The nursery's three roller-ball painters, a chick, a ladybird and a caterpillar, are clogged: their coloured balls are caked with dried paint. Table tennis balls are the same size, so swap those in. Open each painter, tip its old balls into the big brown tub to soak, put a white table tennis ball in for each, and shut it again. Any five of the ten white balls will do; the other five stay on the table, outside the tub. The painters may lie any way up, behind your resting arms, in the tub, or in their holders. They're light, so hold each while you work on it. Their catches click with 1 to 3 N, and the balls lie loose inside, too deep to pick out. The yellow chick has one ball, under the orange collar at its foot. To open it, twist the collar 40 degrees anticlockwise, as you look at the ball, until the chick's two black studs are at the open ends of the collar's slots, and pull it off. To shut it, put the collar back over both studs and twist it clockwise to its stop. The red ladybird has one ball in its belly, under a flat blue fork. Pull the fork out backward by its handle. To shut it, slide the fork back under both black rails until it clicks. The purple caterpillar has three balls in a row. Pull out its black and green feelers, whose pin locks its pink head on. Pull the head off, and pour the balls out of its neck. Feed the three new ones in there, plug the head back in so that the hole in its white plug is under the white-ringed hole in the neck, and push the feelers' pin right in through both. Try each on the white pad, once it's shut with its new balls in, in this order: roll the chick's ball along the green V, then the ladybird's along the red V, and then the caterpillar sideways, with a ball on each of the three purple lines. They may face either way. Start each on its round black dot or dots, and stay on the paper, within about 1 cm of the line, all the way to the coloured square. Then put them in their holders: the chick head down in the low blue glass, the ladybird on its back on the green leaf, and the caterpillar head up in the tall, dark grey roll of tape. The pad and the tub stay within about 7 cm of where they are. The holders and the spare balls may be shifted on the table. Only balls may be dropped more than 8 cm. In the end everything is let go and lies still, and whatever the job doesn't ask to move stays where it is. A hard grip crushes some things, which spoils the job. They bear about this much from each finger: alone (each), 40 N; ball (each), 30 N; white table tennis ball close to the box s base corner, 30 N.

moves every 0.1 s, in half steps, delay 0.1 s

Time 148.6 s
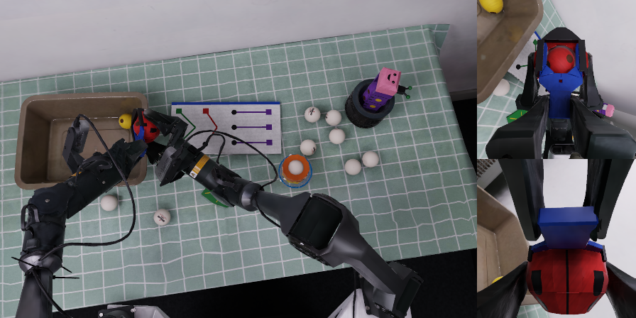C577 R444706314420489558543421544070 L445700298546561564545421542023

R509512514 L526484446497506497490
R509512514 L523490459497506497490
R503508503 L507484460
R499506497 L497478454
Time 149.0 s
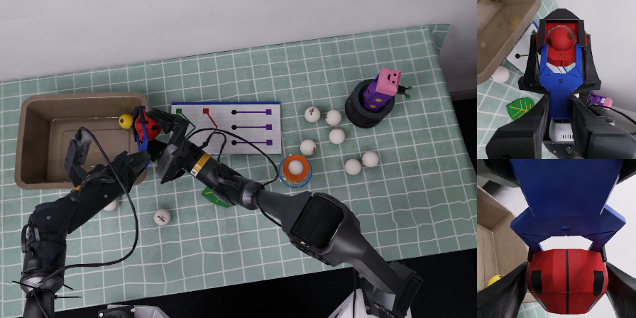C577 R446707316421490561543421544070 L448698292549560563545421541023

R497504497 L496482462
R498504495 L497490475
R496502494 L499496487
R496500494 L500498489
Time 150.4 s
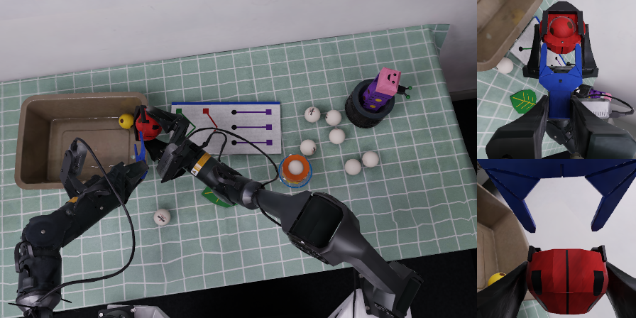C577 R445708317421492560542421544070 L446696287548561563546422542023

R467504519504490474490 L429518517514488529490
R467504517507492471490 L416522516515484534490
R470502516507492471490 L408522515515484538490
R476502512508494475490 L418520512513486533490
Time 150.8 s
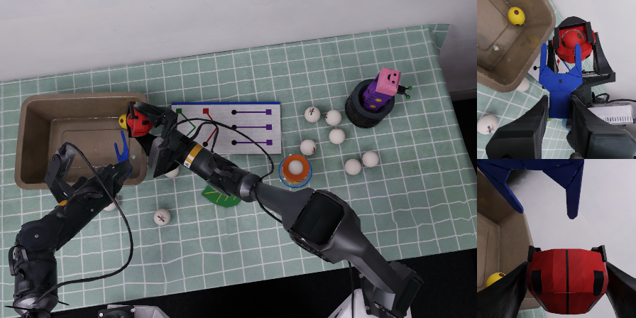C577 R440707319417501556529414543070 L435700289534564569555427540023

R478500511509496478490 L418520506510486534490
R478500511511496478490 L414522500509484536490
R479498509511496478490 L419518498507484535490
R480496507511496478490 L415520492505484536490
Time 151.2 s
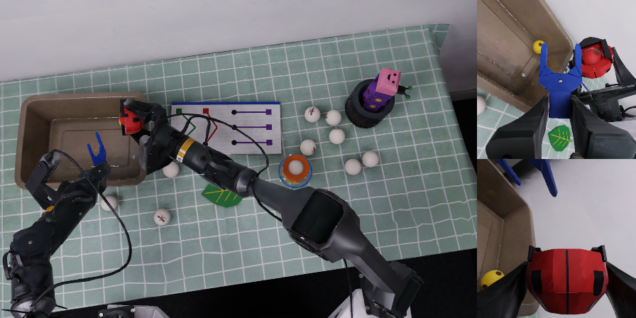C577 R436707320416507554518410539070 L422703288518565574564435541023

R478496506511496478490 L413522487503484536490
R479496504511496478490 L415522486501484535490
R480496501511496478490 L416522479497484533490
R480496501511498478490 L414524472496484533490
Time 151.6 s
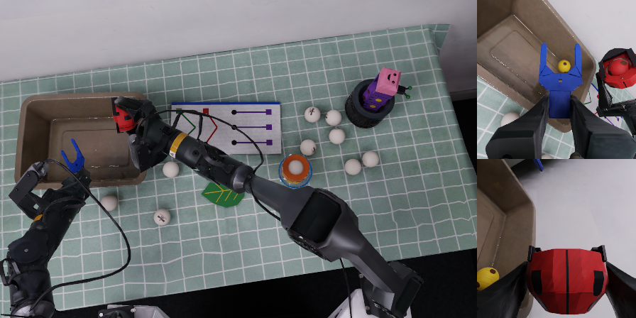C577 R433706322416513553507406534070 L410707286501567575571447547023

R482494502511498478490 L414526468496482533490
R482496497511496478490 L419528461494482532490
R481496494510496480490 L421530456491480529490
R481496493510496480490 L422530452490478526490
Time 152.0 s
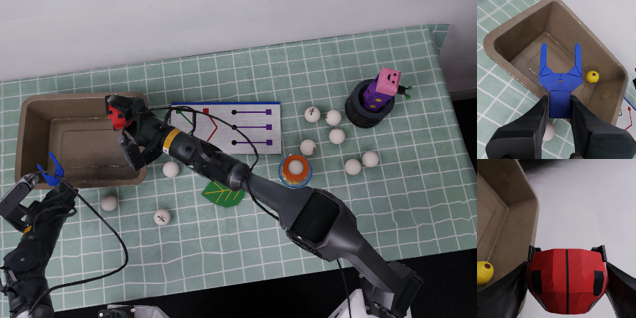C577 R430705322417518552497404528070 L398713279485569571573460555023

R485500494507496483490 L443520464492484520490
R488500493507496483490 L452524459491484516490
R488500493507498483490 L453532449490480513490
R488500493507498481490 L450542437487476512490
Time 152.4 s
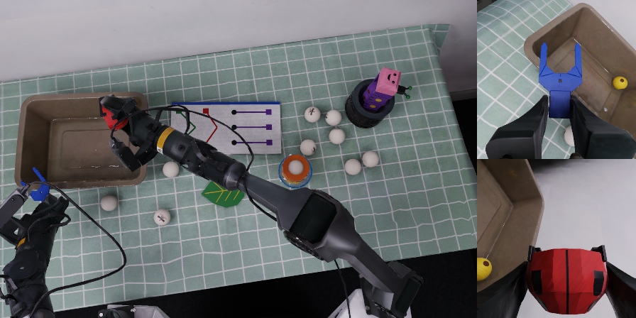C577 R428705321418523552488404524070 L391718272473571565571469563023

R490500494506498485490 L461530452490480509490
R490504492503498482490 L475534454494476500490
R490506492504498478490 L488544448495472491490
R493506491504498478490 L494544450496472490490
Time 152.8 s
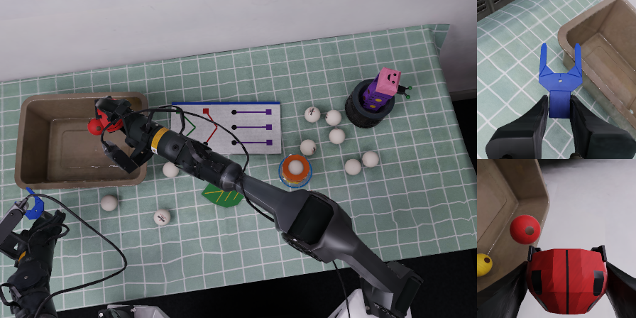C577 R426705321419529551479404521070 L387725263467575557563473573023

R494512487504498474490 L513544462499472480490
R497518486503500471490 L529546471502470473490
R503526488500502468490 L549544491502480473490
R509530488498502467490 L561540509502492479490
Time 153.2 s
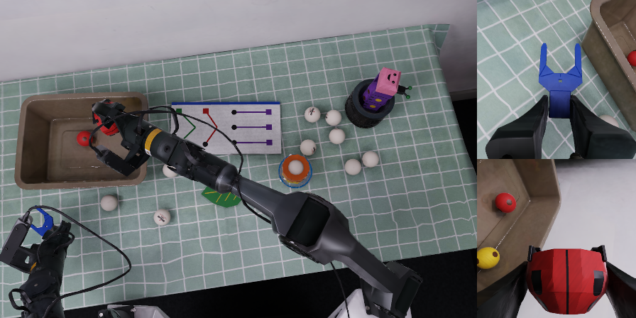C577 R425707319424539551465408518070 L393733257470580552548466580023

R509524493497502475490 L544526513500498489490
R517528494494504476490 L522518515493508506490
R522532494491508475490 L508512518487520521490
R517524494493506480490 L501510520484530530490
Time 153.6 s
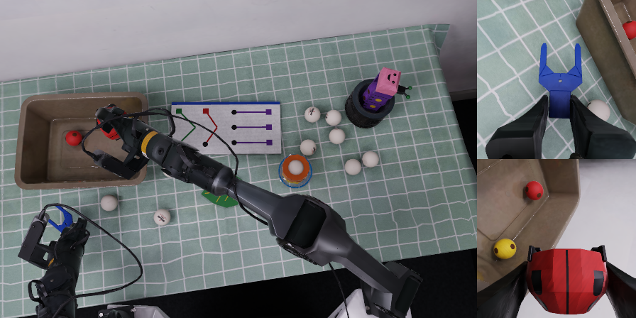C577 R428712318431550552453414521070 L400736260474581552552466578023

R510512496496504488490 L496506520482532534490
R503502499 L492504520481534536490
L489504522479532537490
L489508522481530538490
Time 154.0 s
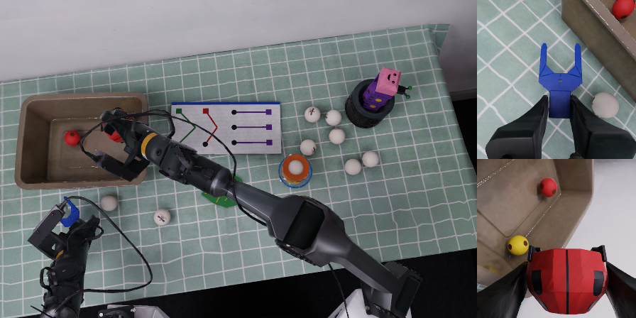C577 R428713317433554552450416522070 L401738263471581551571483568023

L487512521481528538490
L491516518487520527490
L494516519494516519490
L498522516500508511490
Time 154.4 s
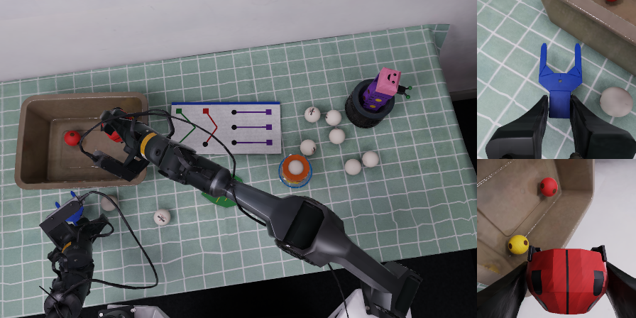C577 R429713317434555552449417523070 L401741265466581548581500558023

L497526512502504505490
L498522506
L496518505
L494518504
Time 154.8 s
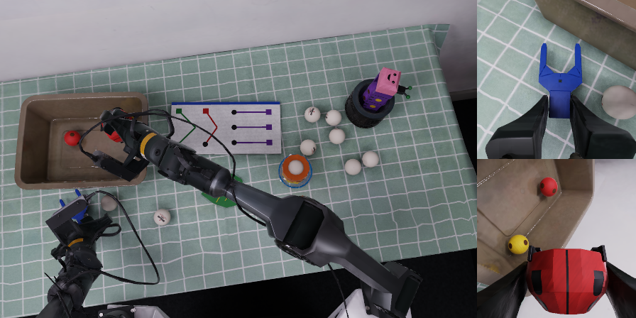C577 R429713317434555552449417523070 L401744266466581549582500557023

L494518504
L494518504
L494518504
L496518505
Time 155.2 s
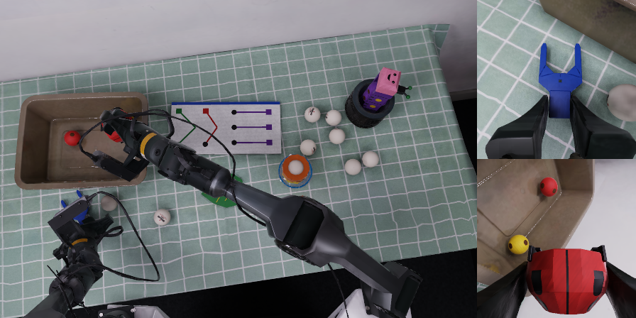C577 R429713317434555552449417523070 L401748266466581548582501557024

L496512505
L496506505
L499502504
hold
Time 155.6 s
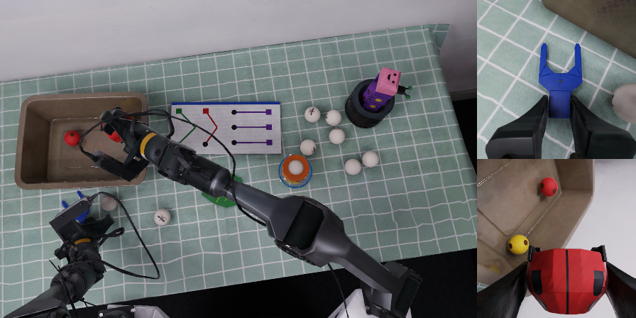C577 R429713317434555552449417523070 L401749266466581548582501557024

hold
L497500503
L497500503
hold
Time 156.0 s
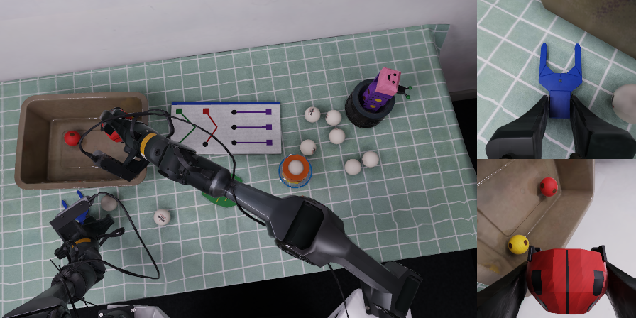C577 R429713317434555552449417523070 L400749266465580549582501557024

hold
hold
hold
R503498508500502506490 L500500500500500500517
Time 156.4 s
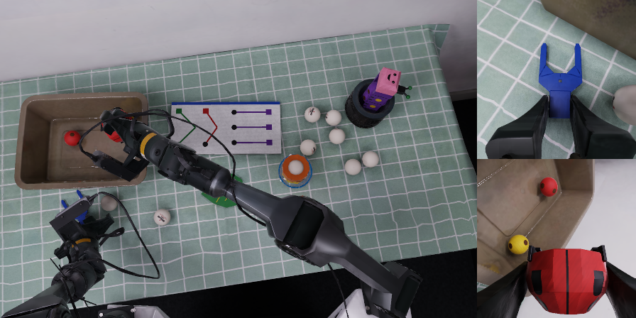C577 R429713317434555552449417523070 L400749267465580549582501557024

R506496517497506514490 L500500500500500500517
R507496524495506524490 L500500500500500500511
R509490527492508531490
R512486530490508535490 L506486491
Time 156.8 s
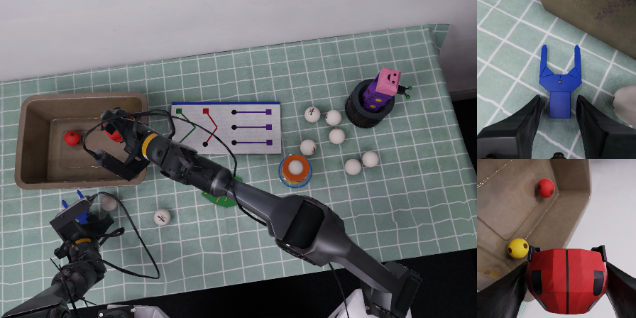C577 R429715319431551552457414527070 L400749267465580549582501557039

R510480528490506537490 L511472483
R510478523489504539490 L513466477
R509478521489504539490 L515470474498498499500
R510478517486504540490 L524470482500502494500
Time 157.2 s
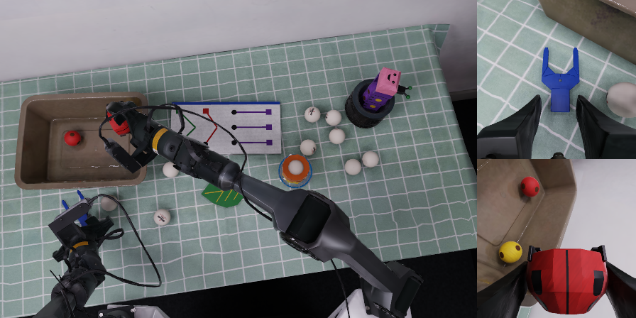C577 R430714322425540552474409533070 L401744264463579550582502557039

R513478516484504539490 L536468491503504488500
R514478514484502539490 L557466508508514480500
R514476514488502536490 L575464521513522473500
R511478511492502527490 L565468526513520477500
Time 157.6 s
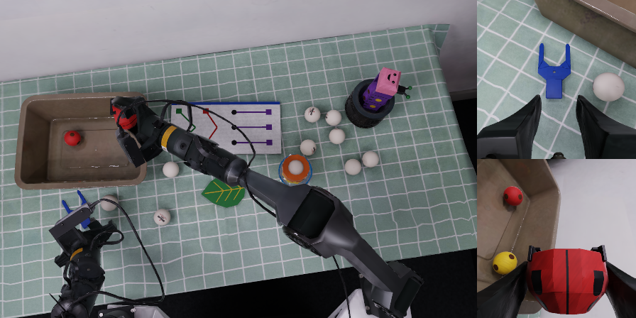C577 R431713325419530550493410542070 L408739263472580553584494553039

R513478511492502527490 L569468525511522477500
R515480512490502530490 L576466526510526474500
R515484512490502526490 L567470522509522478500
R517486516489504528490 L572470514500526478500
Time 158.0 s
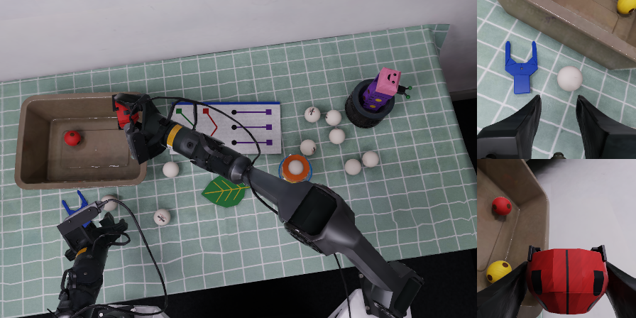C577 R432711325416521549505411546070 L418736266488579560588481543039

R519488516486504531490 L579466508495532481500
R523490518484504535490 L583462503486538486500
R524492520483506536490 L581462498480542492500
R527494524483506536490 L570460498478540500500
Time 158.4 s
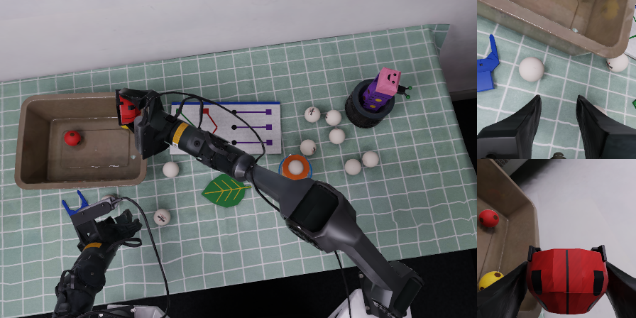C577 R434709327414510550520417552070 L430731268506583555593476527039

R529494524485506537490 L566456502480540507500
R531492525485506537490 L567460499478536513500
R533492526485508537490 L569466493474534516500
R535492527485508537490 L558486480471520519500
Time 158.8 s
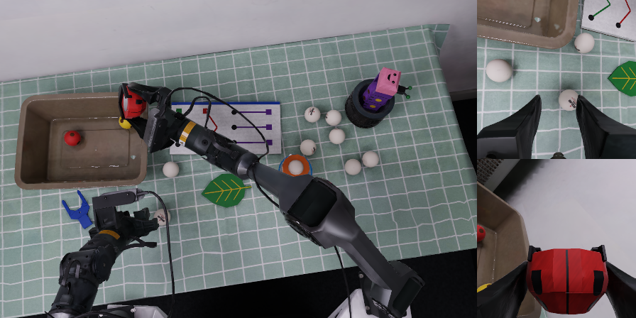C577 R437708330414498551536427557070 L442725269512589544598483507039

R536494527485508537490 L546500471470510522500
R538496530485508537490 L527526470471496523500
R536496527488508536490 L514538475477490525500
R530498523492508527490 L504532484486490518500
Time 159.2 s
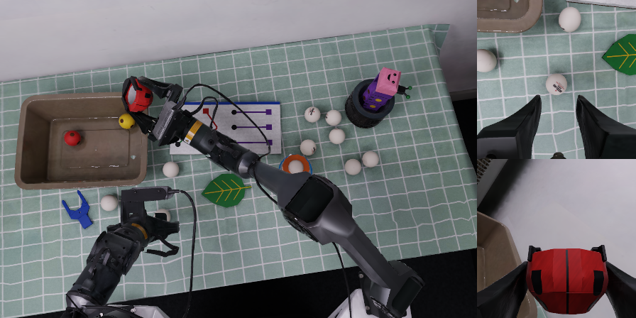C577 R441707333418485555551440561070 L449728264502596529600496505039

R525498519494506521490 L499526497494494510500
R522498515496506516490 L496524505496496505500
R522496515497504514490 L497524507
R520496514497504514490 L498522506
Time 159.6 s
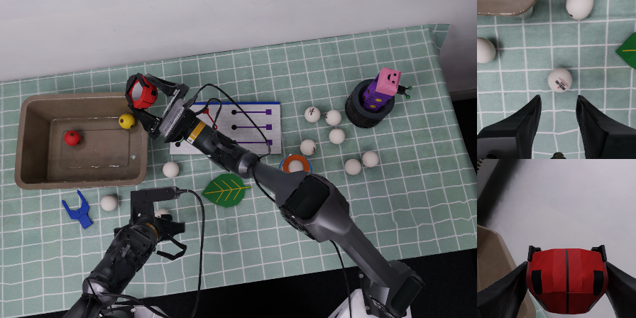C577 R443707334420480557557446562070 L449732264497596526600501508039

R520496514497504512490 L496520505
R518496514498506510490 L496518505
R518496514498506510490 L495516507
R518494514498506510490 L495516507
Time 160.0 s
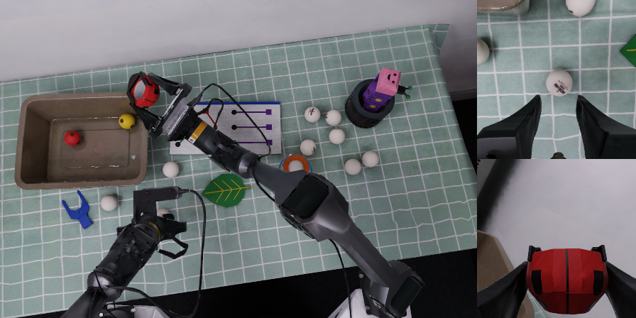C577 R444707335421478558560450562070 L449736265497597526600501507039

R516496513498504510490 L495512507
R515496510500504506490 L494506504
R513496510500504504490 L495502502
R513494510 L496500500
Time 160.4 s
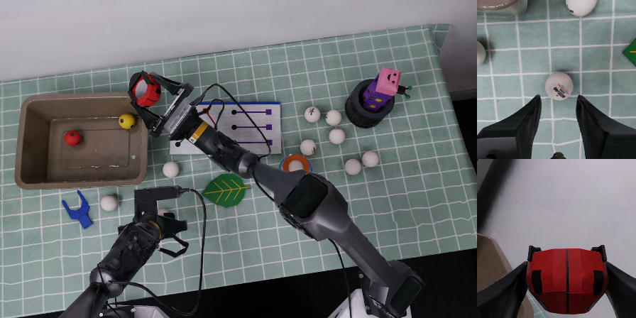C577 R445707335422476558561452563070 L449737265497596526600501507039

R513494510 L496500500
R513494510 L496500500
R510496508 L496500500
R507498505
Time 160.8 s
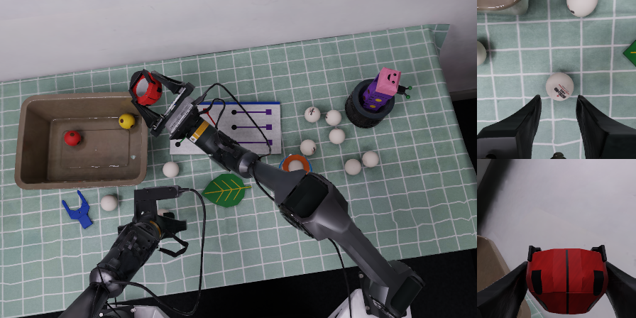C577 R446706337423475559563453562070 L449737266497596526600501508039

hold
hold
hold
hold
hold
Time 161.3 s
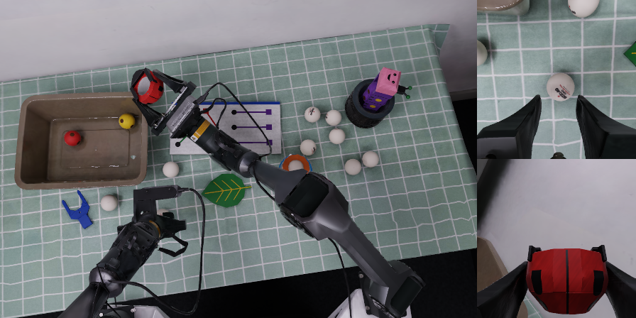C577 R446706337424475559563453562070 L449737266497596526600501508039

hold
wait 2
L500514504500500500519
L501528507500500500519
L502536512500500500509
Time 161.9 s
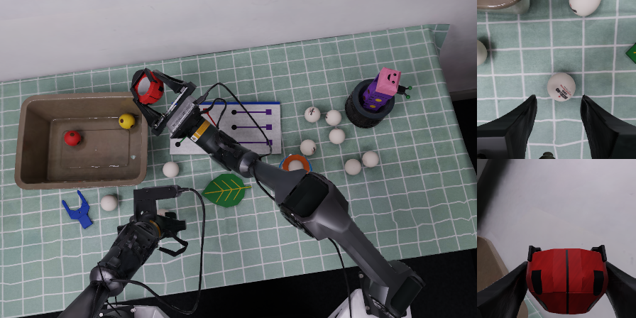C577 R446706337424475559563453561070 L448739266496597525600502508058

L503532514
L504526512
L503516510
L503512508
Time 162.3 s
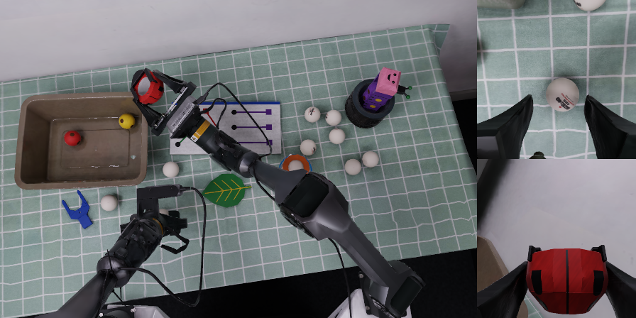C577 R446706337424475559563453561070 L448744267495597525600503508058

L503514508
L503516508
L503516508
L503516508
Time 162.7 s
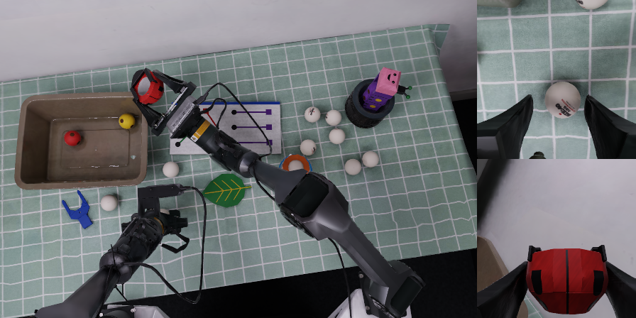C577 R446706337424475559563453561070 L448747268495597525600503508058

L503510508
L504504506
L503500503
L503500503
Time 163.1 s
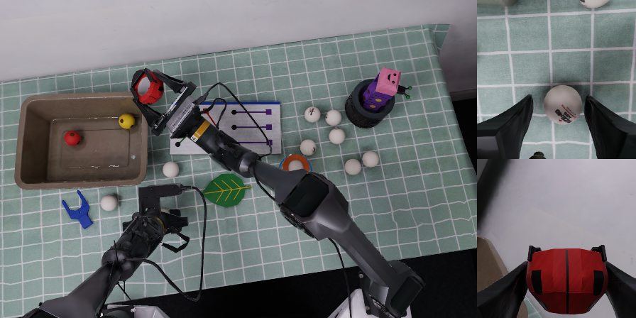C577 R446706337424475559563453561070 L448748268495597525600503508058

L503500503
L503500503
hold
hold
hold
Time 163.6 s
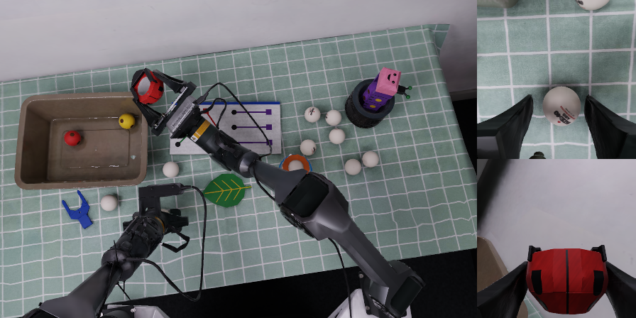C577 R446706337424475559563453561070 L448748268496597526600502508058

hold
L500500500500500500495
L500498500500500500495
L500498500500500500492
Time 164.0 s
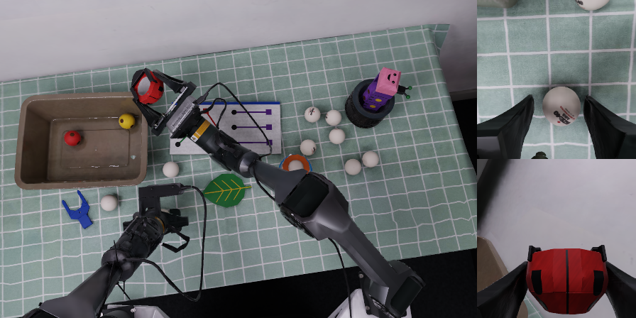C577 R446706337424475559563453561070 L448748268496597526600502508054

L500500500500500500492
L500500500500500500492
L500500500500500500492
L500500500500500500492
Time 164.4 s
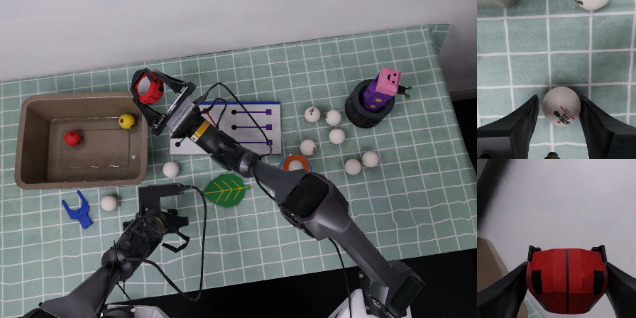C577 R446706337424475559563453561070 L448748268496597526600502508042

L500500500500500500492
L498472499500500500492
L498446499500500500495
L496412511502496501495
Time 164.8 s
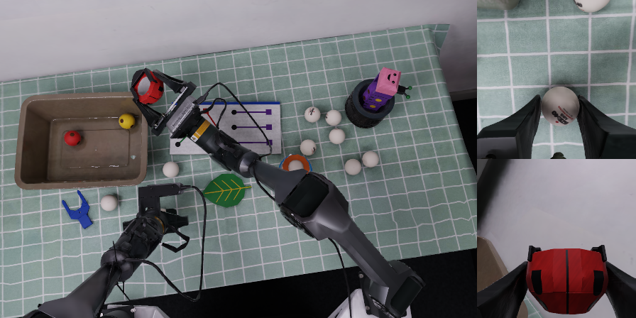C577 R446706337424475559563453561070 L448745269497596527600501508039

L491394518504490501506
L482382534508482497500
L475376546511476494500
L479374558516476487500
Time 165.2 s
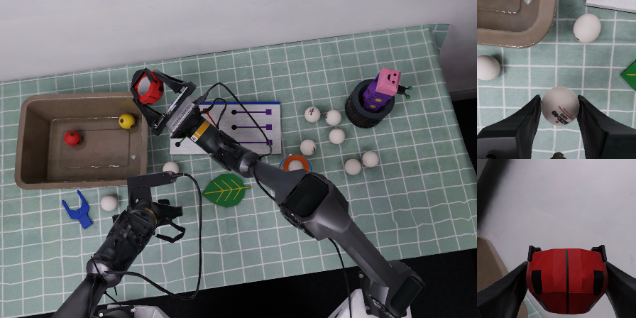C577 R446706337424475559563453561070 L446728275494595530599501517039

L486372563519480480500
L500378571523488470500
L511382580523494464500
L517394593524500462500
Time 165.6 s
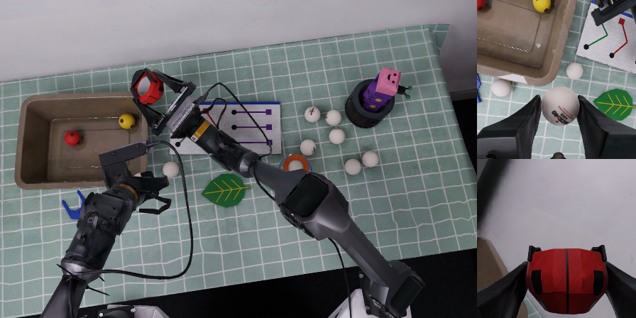C577 R446706337424475559563453561070 L444708288504591542595484526039

L517404604523504464500
L510432599516506470500
L504450588512508475500
L501462580510508476500
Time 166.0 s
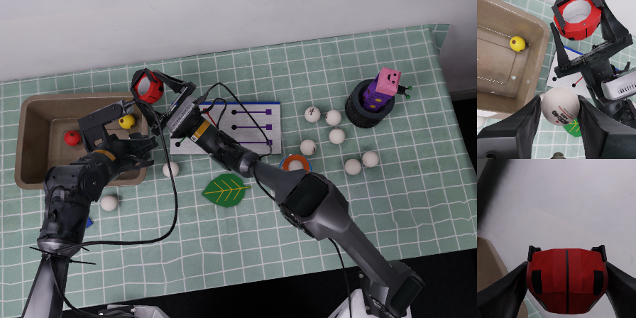C577 R446706337424475559563453561070 L444696305520583551590464523039

L502474555507506483500
L499478556507506483500
L494478564509506484500
L489476577510508480500
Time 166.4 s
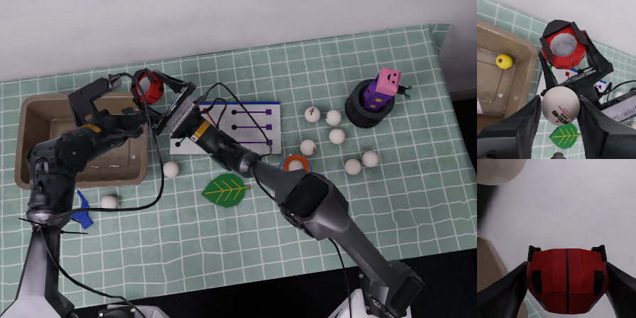C577 R446706337424475559563453561070 L443693316528579554587455521039

L493480555508506486500
L492486557508508486500
L488492562510508485500
L485494569511508483500
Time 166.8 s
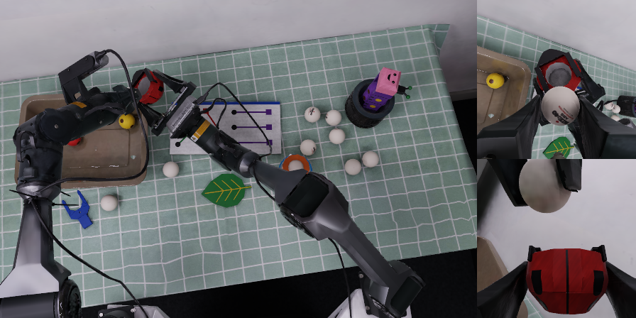C577 R446706337424475559563453561070 L440693327535574557583447517039

L491494550510506487500
L506504535509506488500
L518510526508506490500
L520514525507506492500
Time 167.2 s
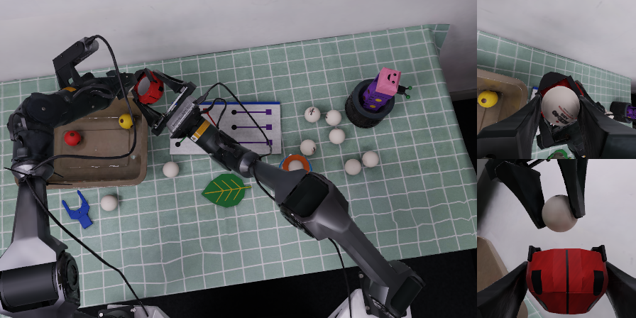C577 R446706337424475559563453561070 L438695334541570558580441514039

L514510519507504494500
L517508511505502498500
L521506506
L520506504
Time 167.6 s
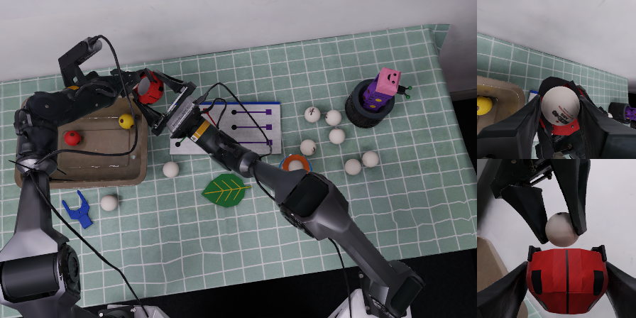C577 R446706337424475559563453561070 L439698336542569559579440513039

L523506503
L523504503
L523502503
L521502502
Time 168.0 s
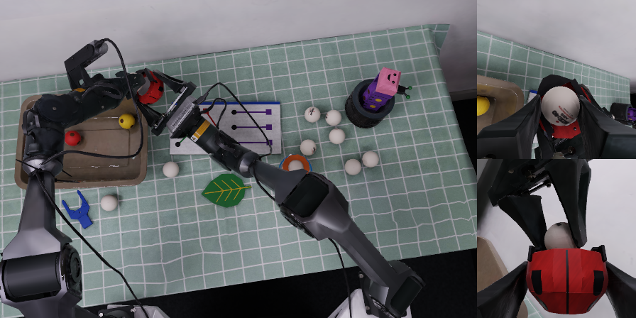C577 R446706337424475559563453561070 L441701336542569559579440513039

L516498502
L514492503
L512490503
L512490503
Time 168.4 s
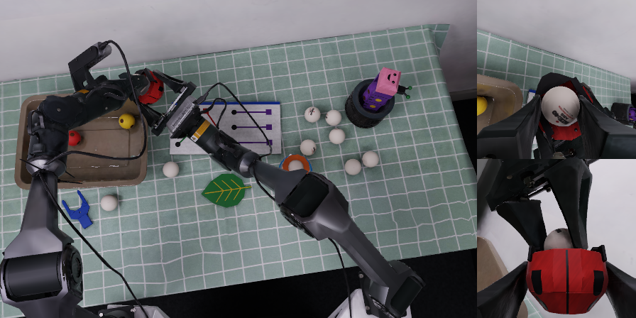C577 R446706337424475559563453561070 L442702336542569559579440513039

L512490503
L512490503
L510492502
L504492501
L502494501
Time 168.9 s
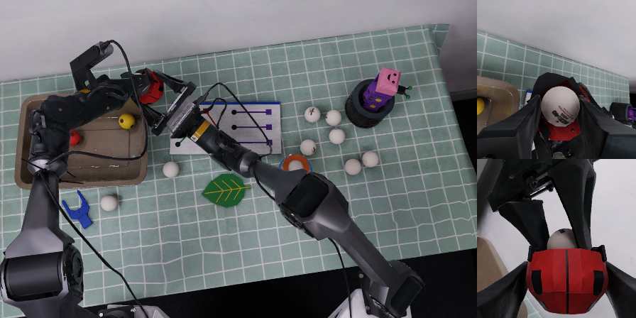C577 R446706337424475559563453561070 L443701336543568560579440512039

L502494501
L502494501
L502496501
L502496501
L502496501
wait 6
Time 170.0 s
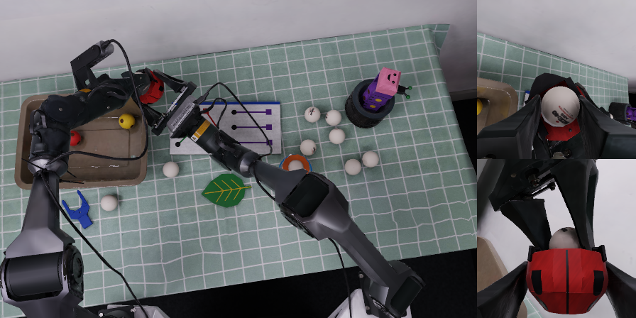C577 R446706337424475560563453561070 L443701336543567560579439511039

hold
L498500499500500500517
L498500499500500500517
L498500499500500500510
hold
